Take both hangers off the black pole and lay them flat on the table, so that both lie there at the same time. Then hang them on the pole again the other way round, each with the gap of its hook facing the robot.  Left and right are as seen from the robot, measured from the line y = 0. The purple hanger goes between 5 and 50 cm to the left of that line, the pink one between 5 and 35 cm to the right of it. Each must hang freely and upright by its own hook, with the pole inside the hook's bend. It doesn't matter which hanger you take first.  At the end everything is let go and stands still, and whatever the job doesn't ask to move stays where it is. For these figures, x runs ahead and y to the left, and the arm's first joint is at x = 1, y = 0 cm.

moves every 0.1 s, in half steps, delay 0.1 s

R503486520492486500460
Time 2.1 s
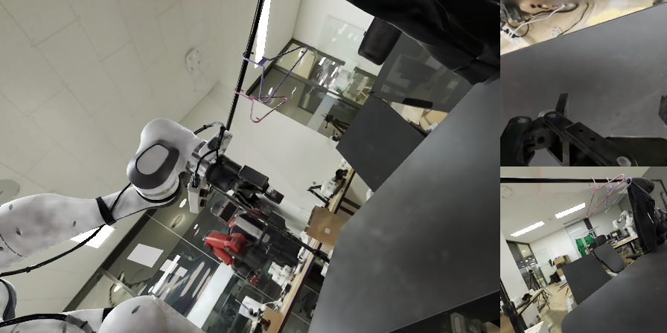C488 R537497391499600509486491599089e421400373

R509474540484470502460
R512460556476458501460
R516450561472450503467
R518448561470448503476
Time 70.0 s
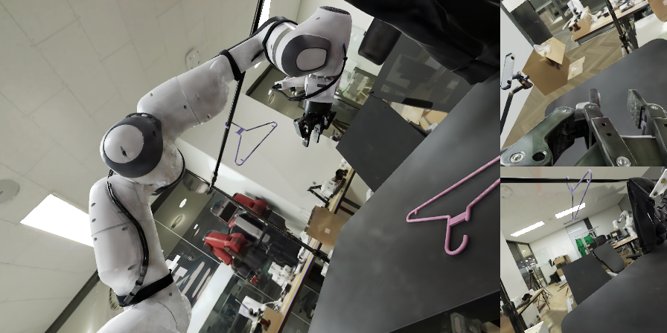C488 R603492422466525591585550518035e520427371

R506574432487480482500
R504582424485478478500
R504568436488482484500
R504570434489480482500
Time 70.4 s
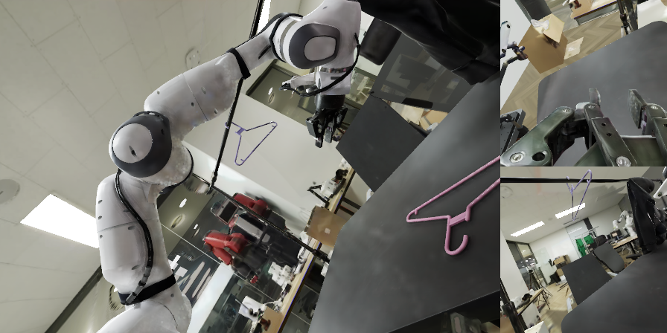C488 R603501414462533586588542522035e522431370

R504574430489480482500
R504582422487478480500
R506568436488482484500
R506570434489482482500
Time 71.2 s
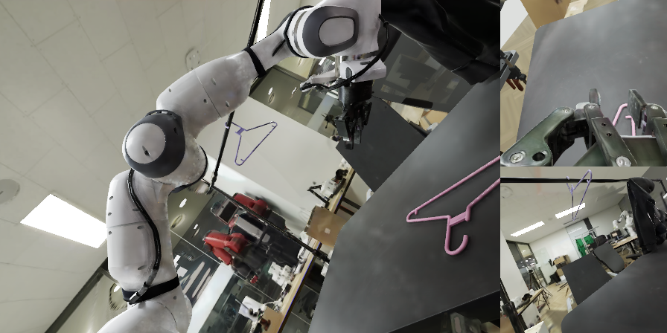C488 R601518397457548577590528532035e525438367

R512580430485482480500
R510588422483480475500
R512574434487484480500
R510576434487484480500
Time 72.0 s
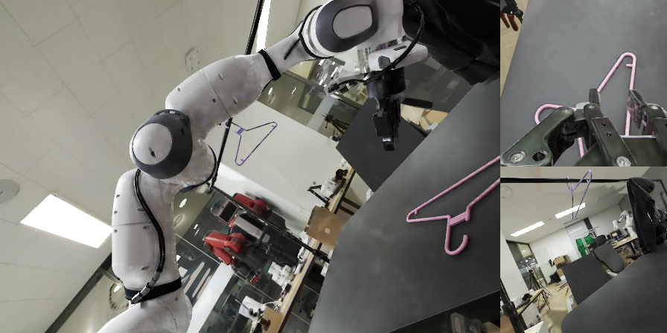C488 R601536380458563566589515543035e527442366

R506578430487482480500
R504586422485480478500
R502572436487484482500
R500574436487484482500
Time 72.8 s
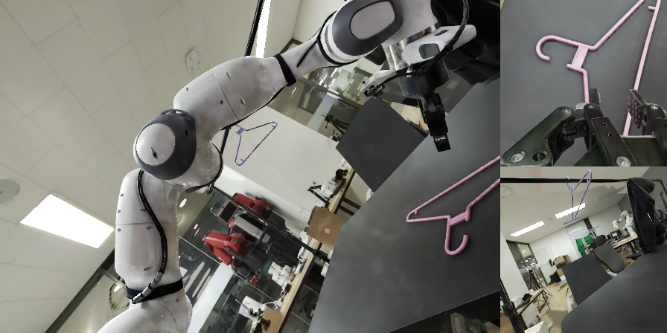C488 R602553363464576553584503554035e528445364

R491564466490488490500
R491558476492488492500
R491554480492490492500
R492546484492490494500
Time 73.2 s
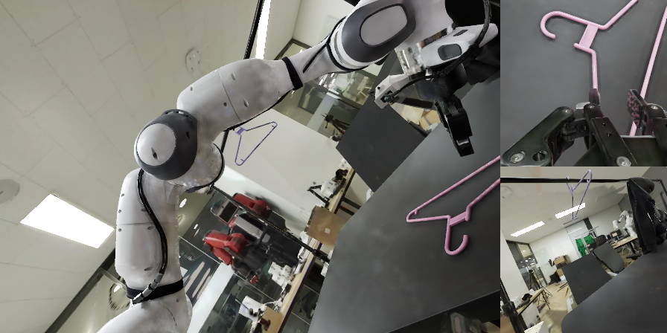C488 R601560359466579550582500557035e528446364

R492540488492492496500
R492534494494494498500
R494534498494494498500
R494534500494494498500
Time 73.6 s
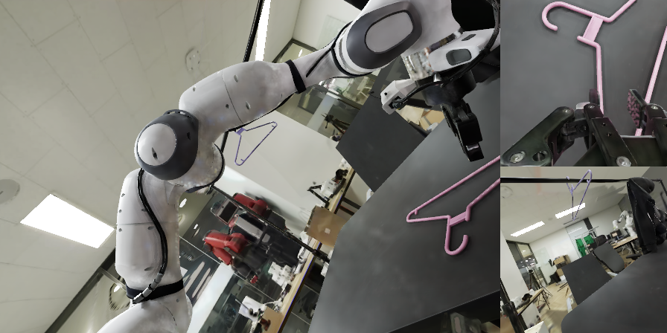C488 R600563358466580549582499557035e528446364

R494534502494494498500
R496528500496494498500
R496524498496494498500
R500520494496496498500
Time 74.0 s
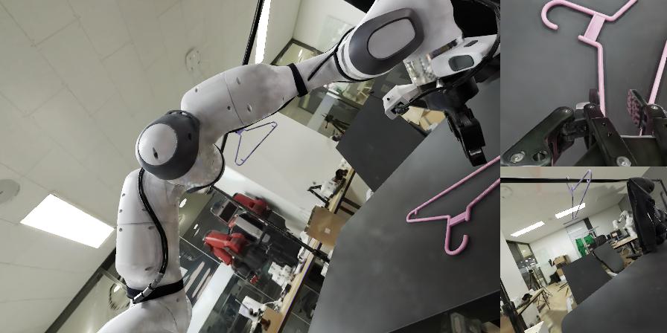C488 R599566359466581549582499558035e528446364

R500518494496496498500
R500518494496496498500
R500516494496496498500
R500516496
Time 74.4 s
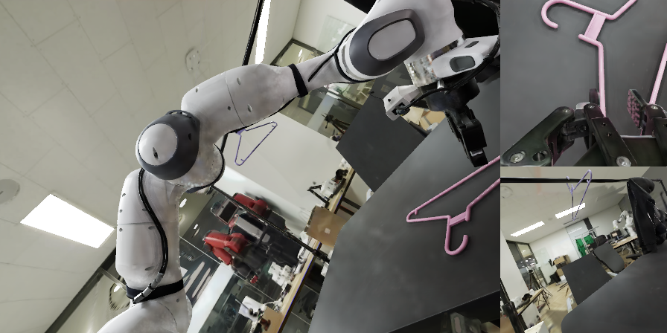C488 R599566359466581548581499558035e528446364

R500512498
R502506500
hold
hold
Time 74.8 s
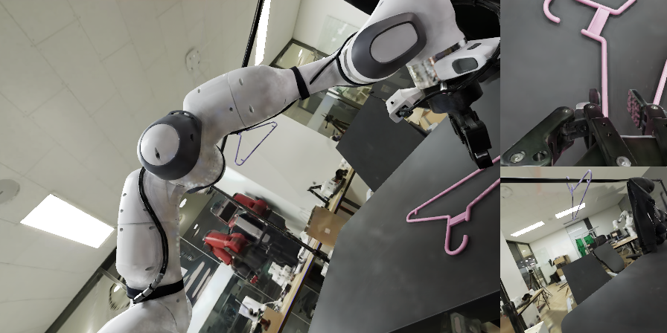C488 R599568359466582546580500560035e528446365

hold
hold
hold
hold
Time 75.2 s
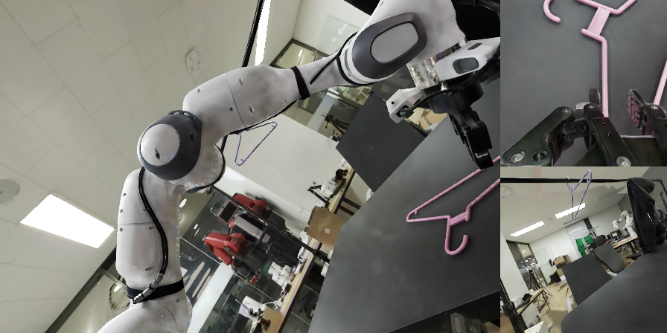C488 R599568359466582546580500559035e528446364

hold
hold
hold
hold
hold
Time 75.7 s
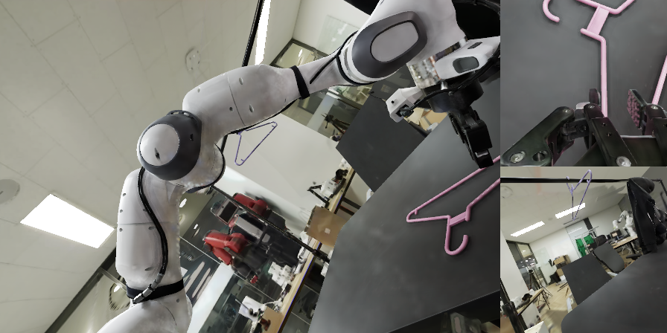C488 R599568359466582547580499559035e528446364

hold
R488518514
R479532523
R477536527
R475540529
R475538527
R477532525
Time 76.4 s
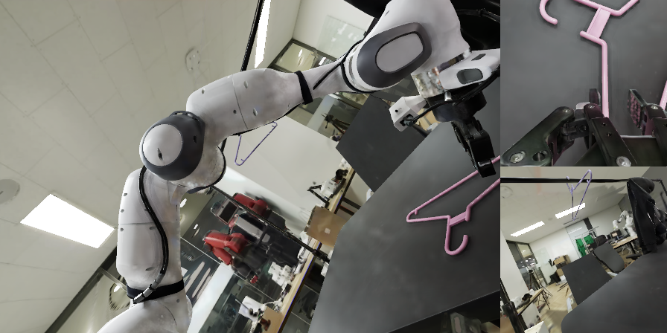C488 R597572362466581547580500560035e529447365

R479526521
R483520518
R488518514
R490518512
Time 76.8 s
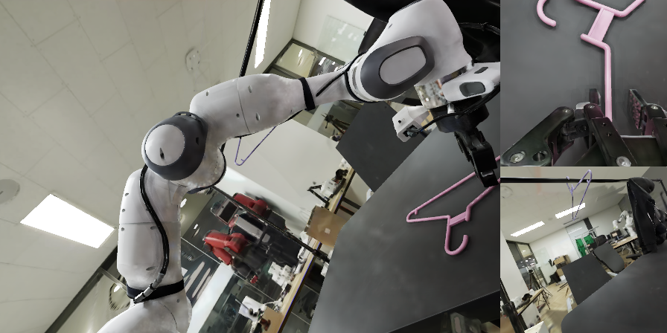C488 R595576364465581546580500560035e529447366

R490516510
R492520510
R494520508
R494518508
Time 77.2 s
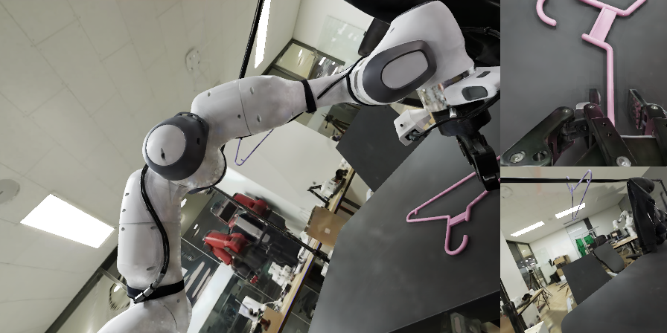C488 R594578365465582546580501560035e529447366

R496514508
R496510508
R498506508
R498506508
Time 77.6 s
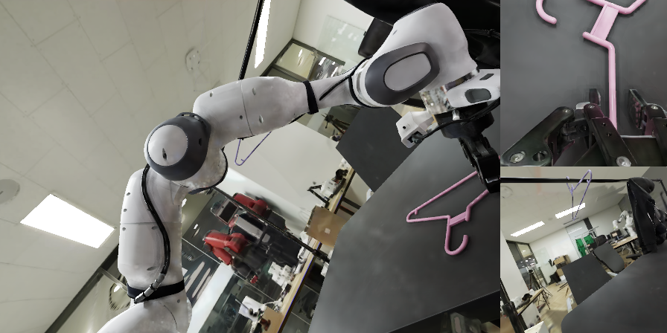C488 R594579365465582546580501560035e529448366

R498506508
R498506508
R498506508
R496506506
R496506504
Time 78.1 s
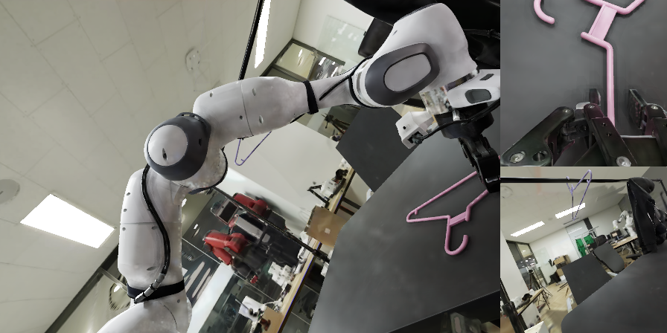C488 R594579365466582547580500560035e529448366

R494506504
R494506504
R494506504
R494506504
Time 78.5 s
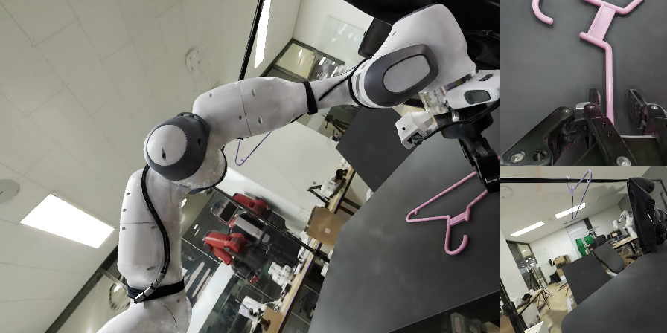C488 R594579365466582547580499559035e529448366

R494506502
R494506502
R494506502500500502466
R494506502500500502466
R494506502500500500468
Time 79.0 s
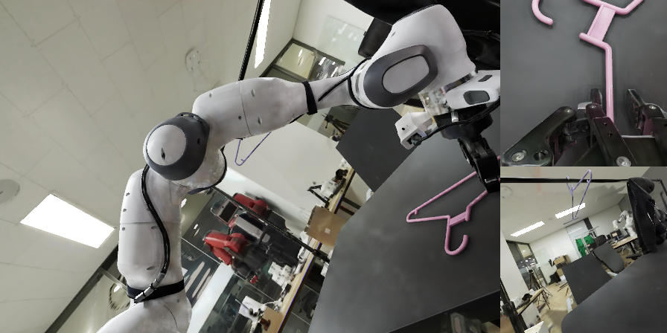C488 R594579365466582547581499559027e529447366

R494500500500498500479
R494502498500498502488
R494500496500498502494
R494500496500498502494
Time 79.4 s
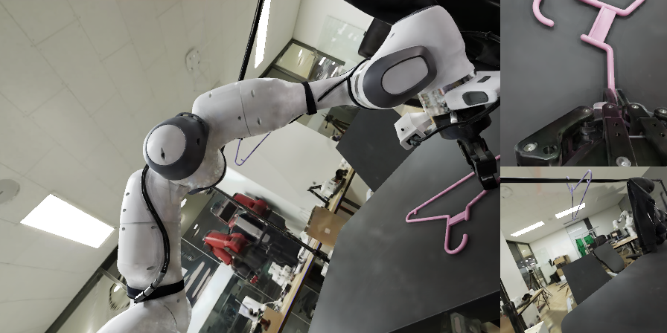C488 R594579366467582547581499559006e529447367

R494500496500498502494
R494500496
R494500496
R494500496
R494500496
R494472496
R494444498
R498412512504504508494
R501382524508510516494
R507358546513520526494
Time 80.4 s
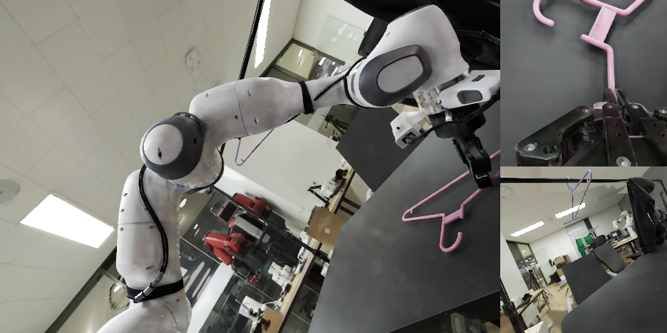C488 R594575367466581548581499559006e528445367

R512348564517528535494
R522346575519532539494
R526350579521534543494
R532354577521534543494
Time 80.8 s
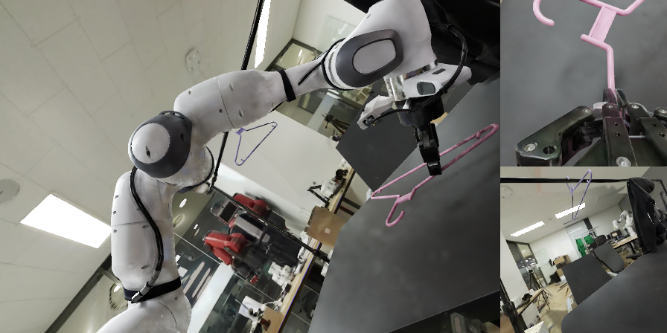C488 R595556377461571559587507549006e527440368

R534356575523534545494
R538354569523532545494
R540354565523532545494
R546356561523532545494
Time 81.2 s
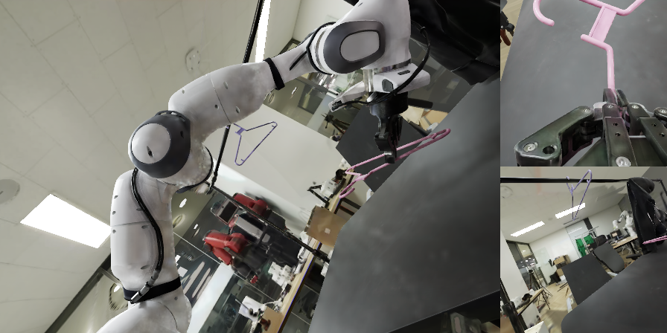C488 R599537391459556572591520536006e527440367

R548358559525532545494
R550358560525532545494
R552358558525532545494
R552356556525530545494
